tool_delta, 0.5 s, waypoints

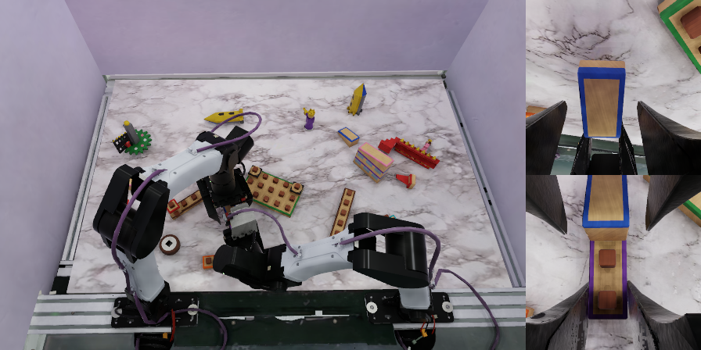R -56 919 340, -32 50 80, 93 0 37, 31. L -80 896 397, 0 100 -2, 93 1 37, 65. Camera 944, 0 87 50, 100 0 0

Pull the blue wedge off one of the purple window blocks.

R498501500499499498469 L499502501498499502499
